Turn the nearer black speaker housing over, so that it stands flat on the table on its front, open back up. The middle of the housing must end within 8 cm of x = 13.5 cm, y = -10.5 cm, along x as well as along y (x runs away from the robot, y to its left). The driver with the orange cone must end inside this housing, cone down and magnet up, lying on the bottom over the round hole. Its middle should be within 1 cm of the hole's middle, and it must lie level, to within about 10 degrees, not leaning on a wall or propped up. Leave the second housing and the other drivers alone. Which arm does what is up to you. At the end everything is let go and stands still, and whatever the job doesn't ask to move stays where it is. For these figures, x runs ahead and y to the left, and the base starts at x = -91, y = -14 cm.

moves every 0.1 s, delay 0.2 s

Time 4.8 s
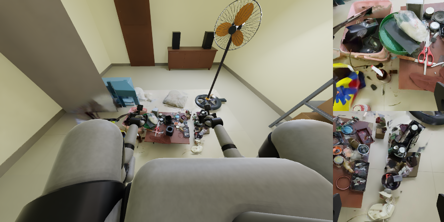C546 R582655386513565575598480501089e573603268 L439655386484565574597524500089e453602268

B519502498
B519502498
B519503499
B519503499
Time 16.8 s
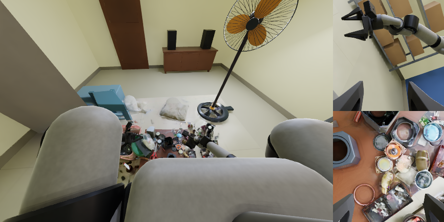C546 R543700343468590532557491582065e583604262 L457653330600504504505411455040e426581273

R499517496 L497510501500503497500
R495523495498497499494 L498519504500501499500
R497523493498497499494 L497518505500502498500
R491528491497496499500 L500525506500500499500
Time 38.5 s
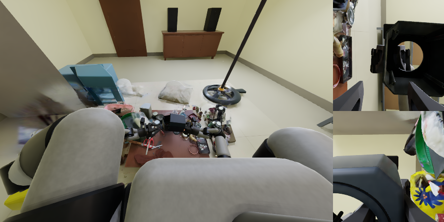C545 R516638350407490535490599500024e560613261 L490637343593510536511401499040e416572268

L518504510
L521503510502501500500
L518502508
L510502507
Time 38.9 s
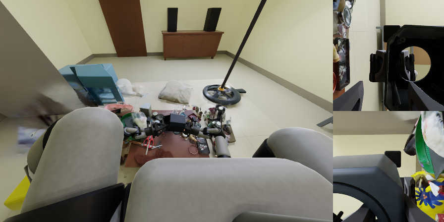C545 R516638350407490535490599500024e560613261 L499638346593509536510401497040e420577270

L508502506
L507502505
L507502505
L507502505
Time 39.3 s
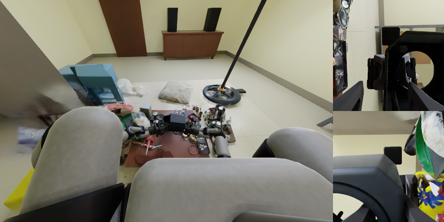C545 R516637350407490535490599500024e560613261 L503639348593508536510401497040e423580272

L506502505
L505501504
L503502503
L503502503
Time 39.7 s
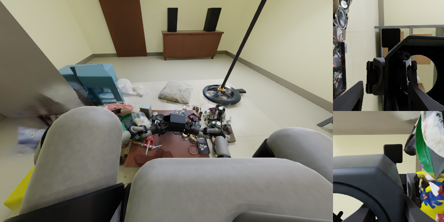C545 R516637350407490535490599500024e560613261 L505639349593508535510401497040e425581273

L502502503501500501460
L501501502501500501460
L499501502501500501474
L499501502501500501494
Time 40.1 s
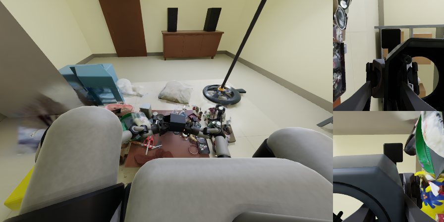C545 R516637350407490535490599500024e560613261 L507639350593508536510401496006e425582273

L499501502
L498501502
L499501502
L499501502
L498501501
L499501501
L499501501
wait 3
R500501500500500500523
R500501500500500500523
R500501500500500500520
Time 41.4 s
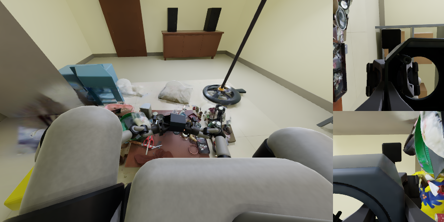C545 R516638350407491535490600500024e560613261 L507639350593509535511401496003e425582274

R500503499
R500502499
R500503499
R500503499
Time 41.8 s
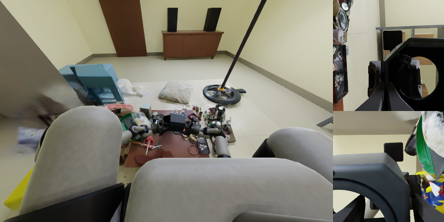C545 R516637350407490535490599501044e560613261 L506640350593509536511401495003e425582274

R506504497
R512504494
R524506490500500498500
R533510487500500496500 L500502500500501501498
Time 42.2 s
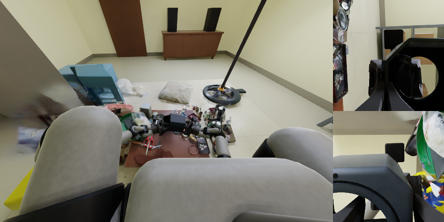C545 R517636350407489536489599501044e562613260 L506640350593509536511401495003e425582274

R534515487500499491506e537496488 L499503500502503504498
R529515490501498488506e536494490 L499504501504504507498
R520516497502498482507 L499505501506506511498
R512515502503498479505 L500507500507508514498
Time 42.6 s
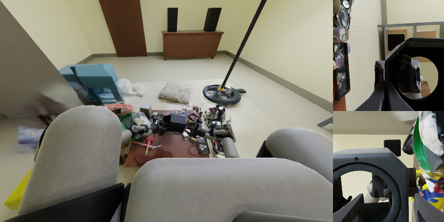C545 R528639346406495535496600502049e569612258 L506640350594512533516402492003e425580275

R507512506505498478506 L499507501508508516498
R508514506505499478500e515496499 L499505502509509516498
R508514506504499478505e516496499 L501504500509509516498
R509514505503498478500 L500505501508509516498
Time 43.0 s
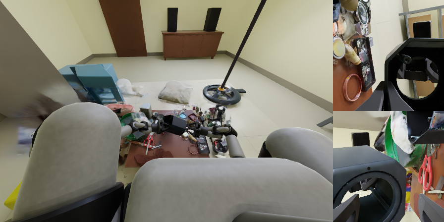C545 R530643348408519534523597508056e574611257 L505644350592530525535409480003e425577278

R508512507505498478506 L501505499508510516498
R506510508506498478505 L501507498508510516498
R507509509505498479506 L505507496508510516498
R506507510506498480500 L506508494507511516498
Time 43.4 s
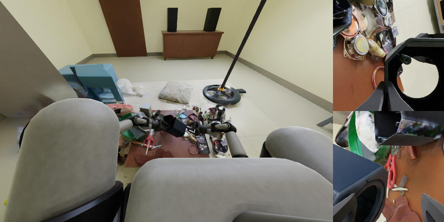C545 R533649350417545533551585513062e576609257 L503645352585549519552423464003e425573281

R505504511507498480506e511495506 L506510492506511516498
R504503512507498480505e510495507 L506510492507511516498
R503502512506497481507 L507510492507511516498
R502501513507497481506 L507510492506511516498
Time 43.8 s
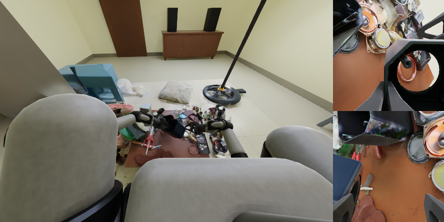C545 R536655352433566534573566517067e577609258 L502647352573566516563442449003e426569284

R501500513507497481507 L508509493506511515498
R501500513507497481505 L509508493507511515498e508504507
R502501513507497481507 L509507493507511515498e509505506
R508507511506499479500 L506505498508510515498
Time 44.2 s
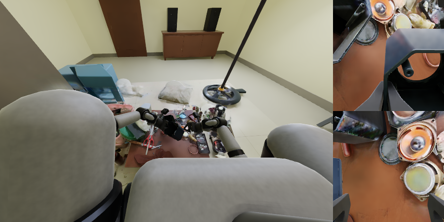C545 R536657355451579536587543525075e578607261 L501651351558581514567464435003e428567288

R508509509505499480505 L502507500508510515498
R505509509505499481500 L504504503509509514498
R504507509504499483500e487504505 L504510503508507512498
R503505507504499487500e484506503 L503516502506506510498
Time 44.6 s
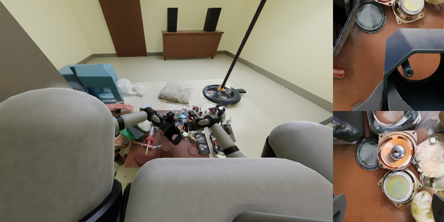C545 R539660358474587541595514529081e576607265 L502654349541590516563485424003e432568290

R499504503501499494500 L503513501503504505498
R497505498500499498500 L501511501
R499505498500500498500 L502512501501501501498
R500504499e491505497 L502513500
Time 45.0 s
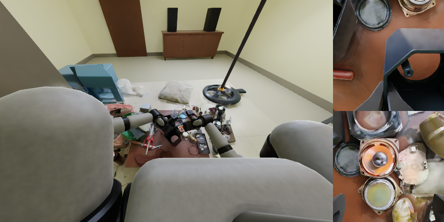C545 R540660361484588545595502530081e573608266 L502658350534592519559495420003e435569292

R500504499e489506497 L505511498
R498504497499500500500 L505510497
L504510498
L504510498
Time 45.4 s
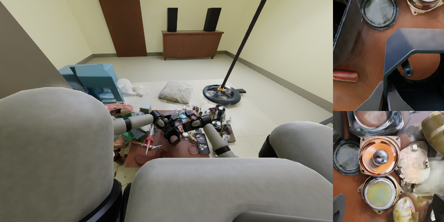C545 R539661361486588545595500531081e571608265 L501662351532593520559497420003e436571292

R501502500 L504511498
L505508497
Re492504498 L505504497
Re493504498 L505502498
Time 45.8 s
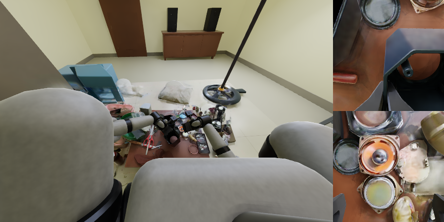C545 R540661361486588545595499530081e570609265 L501664351532593520559497420003e437572292

R498502499 L504502498
R499502499 L504502498
R501502500 L504502498
R501502500 L504502498
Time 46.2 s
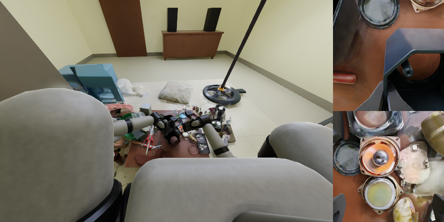C545 R539661361486588545595500530081e569609265 L502665351532592520559497420003e437572292

R500502499 L503502499
L501502500
hold
hold
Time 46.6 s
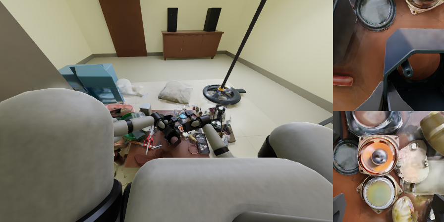C545 R540661360487588545595499530081e569609264 L503665350533592519559496419003e438572292

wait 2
L500503500
L500505500
L500506499
L500505500
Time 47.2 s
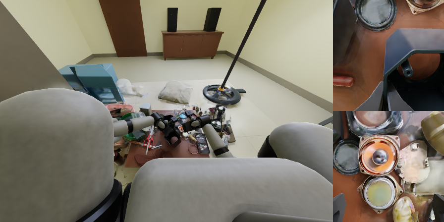C545 R539661361486588545595499530081e569609264 L503665350533592519559496419003e438573292

L501505500
L501505500
L501506500
L500500500
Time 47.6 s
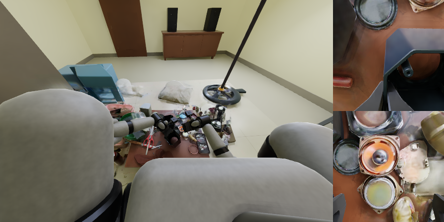C545 R539661361486588545595499530081e569609264 L503667350533592520559496419003e438573292

L500500500
hold
L498501500
L498499500
L498498500
L497499500497499505498
L495500500494499509498
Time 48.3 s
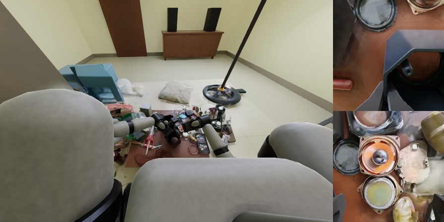C545 R539661361486588545595499530081e569609264 L503667350533592519559496419003e440573293

L497499502493498511498
L497499504493498513498
L498501503494498511498
L500499505496499508498
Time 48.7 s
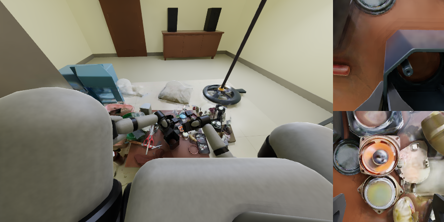C545 R539661361486588545595499530081e569609264 L500668348518598508560495420003e444573296

L500498505498499504498
L500498505
L500498503
L499499502
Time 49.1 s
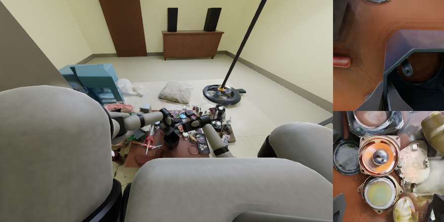C545 R539661361486588545595499530081e569609264 L500668349512599504561496421003e449573299

L499499503
L499499503
L499499503
hold
hold
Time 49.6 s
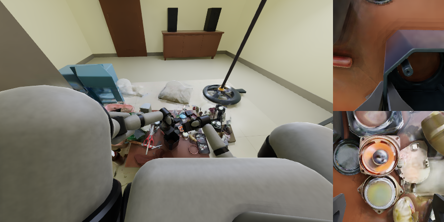C545 R539661361486588545595499530081e569609264 L500668349511599505562497421003e449573299

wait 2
L500502500
L500504500
L501505500
L501506499
L502506499
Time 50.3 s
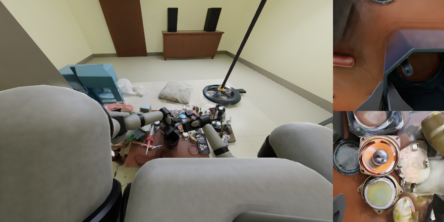C545 R539661361486588545595499530081e569609264 L499668350511599505562497422003e450572299

L502507499
L502507498
L502508497
L502507497
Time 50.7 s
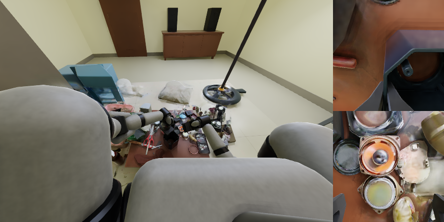C545 R539661361486588545595499530081e569609264 L499669350510599505562497422003e450573300

L501508497
L500500500
L500500500
hold
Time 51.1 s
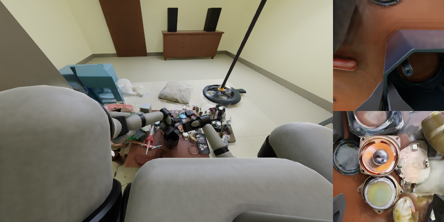C545 R539661361486588545595499530081e569609264 L500670351511599505562497421003e451573300

hold
hold
L500501499500500500526
L500502500501500500526
L499502500501500501520
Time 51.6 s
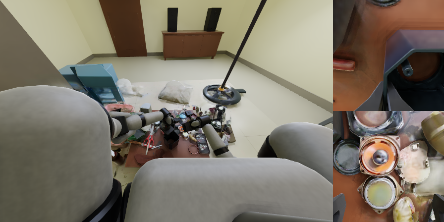C545 R539661361486588545595499530081e569609264 L500670350511599505562497421008e451573300

L499502499
L499502500
L499502499
L499502499
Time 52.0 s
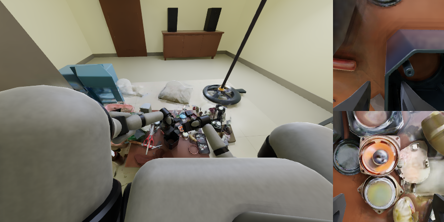C545 R539661361486588545595499530081e569609264 L500669351511599505562497421027e451573300

L500495499
L499488499
L497479498499499498500
L493472500499498496500
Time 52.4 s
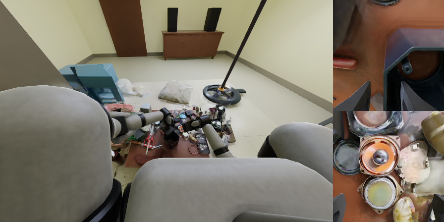C545 R539661361486588545595499530081e569609264 L500668349511599505562497421027e449572299

R498507504 L491470501498496492508
R495512507 L490471500497494490508
R492522512 L490479498495493487509
R487525519 L493485497495493484505
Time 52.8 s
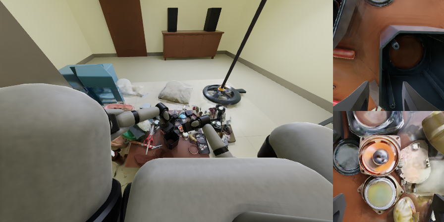C545 R539664361487589544595499530081e568609266 L498656349520598502565488425034e442568297

R490518515 L494493498496495489500
R490517516501499500500 L495493497496495489505
R490523520e483497518 L499491495495495486505
R491521516e483497515 L496493497496495488500
